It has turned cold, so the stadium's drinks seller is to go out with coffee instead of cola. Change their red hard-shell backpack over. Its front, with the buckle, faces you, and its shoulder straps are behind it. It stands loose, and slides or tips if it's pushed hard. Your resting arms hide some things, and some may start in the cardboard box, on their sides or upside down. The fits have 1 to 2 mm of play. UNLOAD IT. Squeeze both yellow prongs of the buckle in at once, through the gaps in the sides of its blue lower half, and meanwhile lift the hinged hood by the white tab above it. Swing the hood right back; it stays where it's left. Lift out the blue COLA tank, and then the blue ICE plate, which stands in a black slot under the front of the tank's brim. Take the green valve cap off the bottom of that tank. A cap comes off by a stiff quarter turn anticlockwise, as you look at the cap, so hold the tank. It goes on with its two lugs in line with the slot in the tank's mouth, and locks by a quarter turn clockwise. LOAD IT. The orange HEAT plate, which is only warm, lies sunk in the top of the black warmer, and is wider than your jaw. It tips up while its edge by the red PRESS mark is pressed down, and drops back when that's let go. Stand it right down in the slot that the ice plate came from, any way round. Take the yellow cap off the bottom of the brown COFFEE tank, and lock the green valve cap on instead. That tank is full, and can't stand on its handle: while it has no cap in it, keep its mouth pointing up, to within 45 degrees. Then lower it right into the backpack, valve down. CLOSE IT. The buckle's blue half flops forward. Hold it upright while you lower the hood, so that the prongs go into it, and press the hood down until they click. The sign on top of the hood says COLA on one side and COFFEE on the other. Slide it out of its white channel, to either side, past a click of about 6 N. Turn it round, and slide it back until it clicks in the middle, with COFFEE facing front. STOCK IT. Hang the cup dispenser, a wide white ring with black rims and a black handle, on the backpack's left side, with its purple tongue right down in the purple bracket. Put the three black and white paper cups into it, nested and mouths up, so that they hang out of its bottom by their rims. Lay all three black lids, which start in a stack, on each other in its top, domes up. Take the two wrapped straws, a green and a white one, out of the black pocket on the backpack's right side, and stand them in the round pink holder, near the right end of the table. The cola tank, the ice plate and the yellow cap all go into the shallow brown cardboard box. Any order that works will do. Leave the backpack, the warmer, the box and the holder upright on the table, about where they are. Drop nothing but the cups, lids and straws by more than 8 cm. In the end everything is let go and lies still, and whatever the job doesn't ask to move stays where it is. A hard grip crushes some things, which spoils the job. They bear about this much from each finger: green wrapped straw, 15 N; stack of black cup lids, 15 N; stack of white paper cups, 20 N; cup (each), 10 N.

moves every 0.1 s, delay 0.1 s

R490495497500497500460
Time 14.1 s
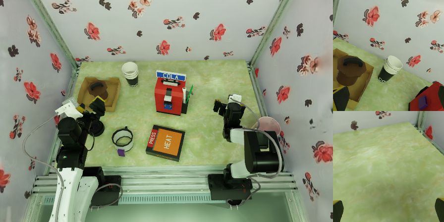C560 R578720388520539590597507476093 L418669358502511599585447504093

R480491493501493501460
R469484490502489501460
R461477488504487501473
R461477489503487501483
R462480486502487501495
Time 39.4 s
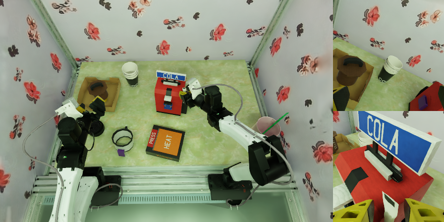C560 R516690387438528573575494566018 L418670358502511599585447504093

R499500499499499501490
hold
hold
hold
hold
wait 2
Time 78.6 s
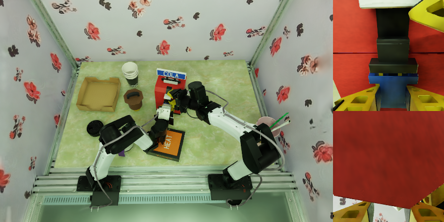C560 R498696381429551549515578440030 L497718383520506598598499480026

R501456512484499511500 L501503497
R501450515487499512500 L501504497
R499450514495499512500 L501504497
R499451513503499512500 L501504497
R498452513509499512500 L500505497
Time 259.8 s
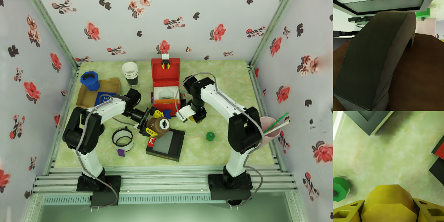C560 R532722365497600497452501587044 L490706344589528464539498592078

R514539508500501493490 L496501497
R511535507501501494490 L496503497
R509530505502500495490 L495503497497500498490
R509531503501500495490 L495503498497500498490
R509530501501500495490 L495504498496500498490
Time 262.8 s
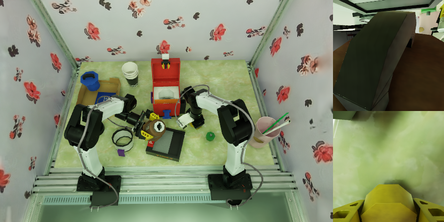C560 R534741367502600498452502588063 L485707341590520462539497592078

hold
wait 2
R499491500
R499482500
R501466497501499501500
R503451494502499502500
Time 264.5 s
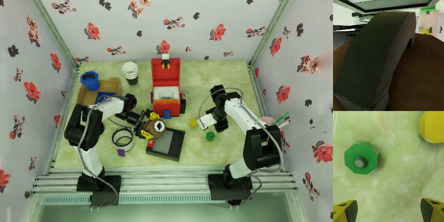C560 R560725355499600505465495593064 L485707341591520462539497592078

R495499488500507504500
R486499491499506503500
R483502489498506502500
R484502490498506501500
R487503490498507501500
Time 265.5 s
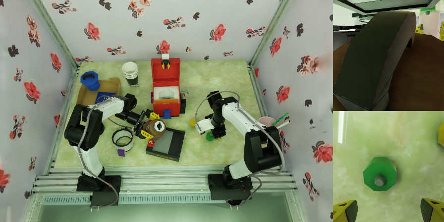C560 R555728350499600500474500596064 L485707341590520462539497592078

R497502493498504499500
R498500494499503499500
R499500494
R499499495
R498499495
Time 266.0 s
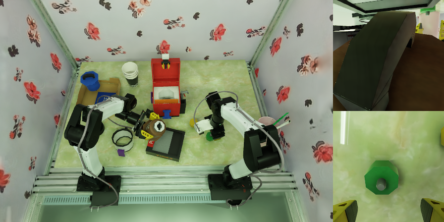C560 R555729350500600499476501597064 L485707341590520462539497592078

R498499495
R499499496
R501498497
R501498498
R501498498
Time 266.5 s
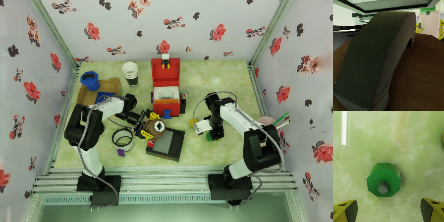C560 R554729349500600499477501597064 L485707341590520462539497592078

R501498498
R501498498
R501498499
hold
hold
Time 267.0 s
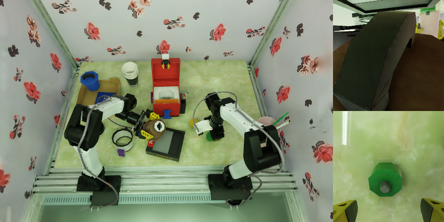C560 R555729348500600498477502597064 L485707341590520462539497592078

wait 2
R500508500
R500517499
R500516501
R498517507503500501500
R496517513505500502500
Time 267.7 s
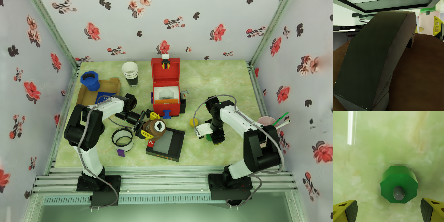C560 R556732345501600495477505597064 L485707341590520462539497592078

R497519511505500502500
R497515511504500501500
R496514512504500501500
R496514513504500501500
R497516511
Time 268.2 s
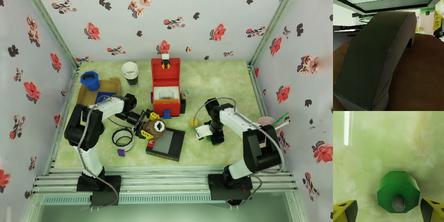C560 R555737345501600497477503597064 L485707341590520462539497592078

R498517509
R497516510
R497515510
R497512510
R498510509
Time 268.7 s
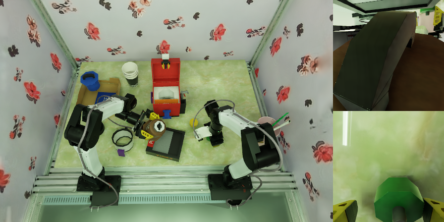C560 R555740345501600498477502597064 L485707341590520462539497592078

R498508509
R498508508
R498507508
R498507508
R498506507
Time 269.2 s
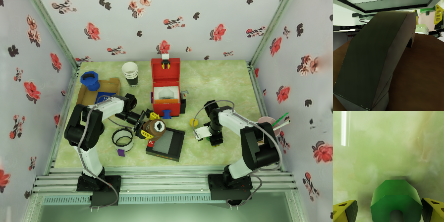C560 R555741346500600498477502597064 L485707341590520462539497592078

R498504505
R499502503
hold
hold
hold
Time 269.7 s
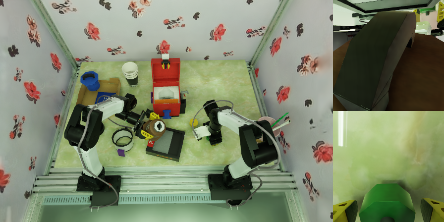C560 R555742348500600500477500597064 L485707341590520462539497592078

hold
R500500499499500500460
R500500499499500500460
R500500499499500500460
R500499499500500500460
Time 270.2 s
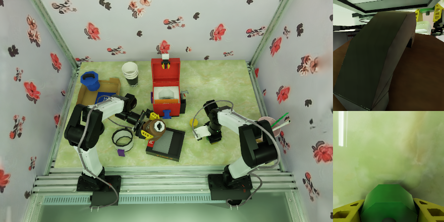C560 R555742347500600500477500597044 L485707341590520462539497592078

R500499499500500500460
R500499499500500500460
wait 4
R500491499
R500482500
R494464502500502500490
R487446505501504500490
R472436507503509502490
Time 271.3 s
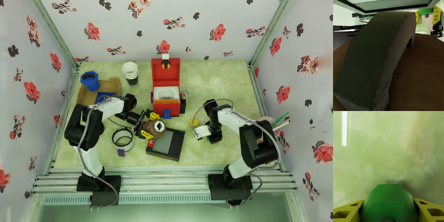C560 R552733350500600500479500598044 L485707341590520462539497592078

R462436501501515504490
R458445492498521506490
R458452488496526508490
R456455485495528510490
R454455485495529512490
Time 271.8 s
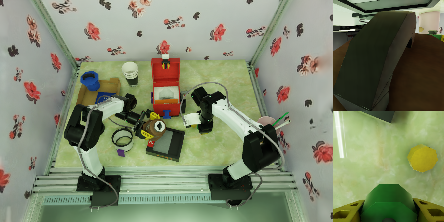C560 R535714350494600505501495600044 L485707341590520462539497592078

R452451486495529513490
R452449486495530514490
R452449485495529515490
R453450483495529515490
R452456481494528516490
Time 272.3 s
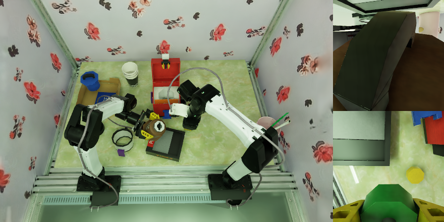C560 R516694346480598510532497595044 L485707341590520462539497592078

R450461480493527517490
R455472483493524515490
R462480488493521513490
R469486493494517512490
R473487495496514511490
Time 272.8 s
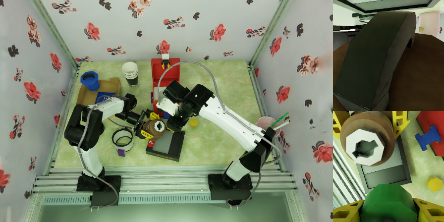C560 R504688340472596510555507583044 L485707341590520462539497592078

R476487497498510510490
R475486500500509510490
R476485504501509510490
R475485506502510510490
R475485508503510510490
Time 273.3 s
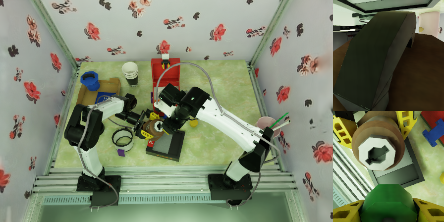C560 R501687337471595509563512577044 L485707341590520462539497592078

R474485509503510511490
R475485510504509510490
R478486511505506509490
R481486511506504508490
R484487511506502508490
